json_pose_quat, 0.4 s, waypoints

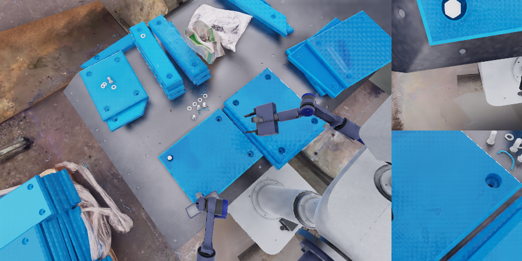R 355 -94 221, 48 53 -70, 74 -67 0, 80. L 215 339 193, -13 3 -99, -21 -98 0, 81. Camera 326 287 1196, 18 -16 -97, -67 -74 -1
{"right": {"position": [0.355, -0.094, 0.221], "rotation": [0.156, -0.843, -0.373, -0.355], "gripper": 0.080}, "left": {"position": [0.215, 0.339, 0.193], "rotation": [0.006, -0.992, 0.106, 0.069], "gripper": 0.081}}

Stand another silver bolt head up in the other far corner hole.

{"done": true}
